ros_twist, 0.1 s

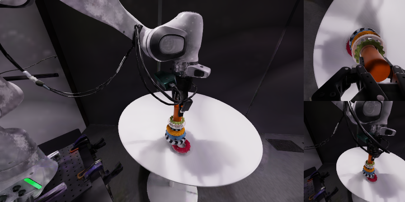R 546 -292 212, -1 0 -100, 50 87 -1, 39. Camera 189 -506 490, 59 65 -48, 73 -68 -2

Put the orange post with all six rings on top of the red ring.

twist: {linear: {x: -0.003, y: -0.041, z: -0.038}, angular: {x: 0.00, y: 0.00, z: 0.00}}
gripper: {position: 0.000}
